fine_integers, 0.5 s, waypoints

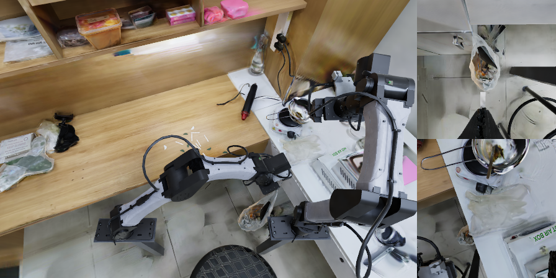R 276 -361 308, 45 -1 -89, -1 -100 1, 94. L 170 -233 -7, 11 -40 -91, -95 -32 3, 2. Camera -162 17 857, 54 -1 -84, -1 -100 0
27553,-36114,30782,30457,-54,7274,9400,16993,-23335,-670,23117,-16405,4684,224

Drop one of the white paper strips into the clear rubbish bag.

27549,-36112,30785,30458,-55,7274,9400,17230,-26037,1622,22218,-16413,6041,0
